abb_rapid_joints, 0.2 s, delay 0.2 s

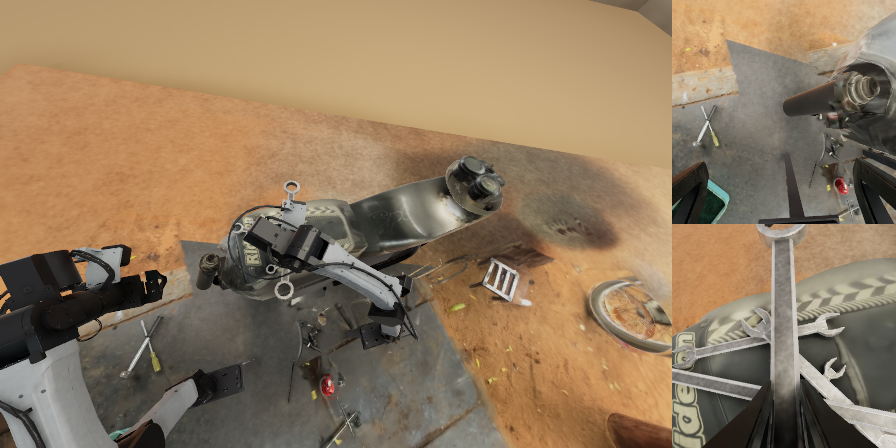R joints 53 115 134 -83 34 61, 340 -18 57, 67 -5 -74, -23 -96 -15, 20. L joints 12 76 98 -85 7 12, 270 349 59, 46 -2 -89, -2 -100 1, 98. Camera 58 -3 643, 41 -23 -88, -26 -96 13
T_ROB_R: MoveAbsJ [53.2,114.8,133.7,-82.6,34.3,61.4], vmax, fine, tool0;
T_ROB_R: g_MoveTo 20.3;
T_ROB_L: MoveAbsJ [12.3,76.4,97.7,-84.7,6.7,11.9], vmax, fine, tool0;
T_ROB_L: g_MoveTo 98.2;

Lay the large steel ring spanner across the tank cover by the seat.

T_ROB_R: MoveAbsJ [38.6,97.4,111.0,-69.6,23.3,35.4], vmax, fine, tool0;
T_ROB_R: g_MoveTo 0.0;
